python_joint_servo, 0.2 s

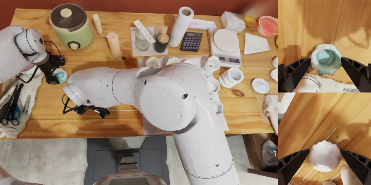R joints -152 112 135 -80 70 23 45, 330 137 25, 1 -1 -100, 76 64 0, 89. L joints -12 -41 34 -69 -26 23 -68, 489 358 30, 0 0 -100, -98 -18 -1, 85. Camera 146 1 721, 34 -7 -94, -3 -100 7
right.servo_j([-2.648, 1.949, 2.349, -1.401, 1.214, 0.402, 0.788])
right.gripper.move(0.089)
left.servo_j([-0.215, -0.715, 0.587, -1.206, -0.450, 0.406, -1.188])
left.gripper.move(0.085)

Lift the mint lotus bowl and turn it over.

right.gripper.move(0.090)
left.servo_j([-0.215, -0.714, 0.587, -1.208, -0.449, 0.406, -1.186])
left.gripper.move(0.063)
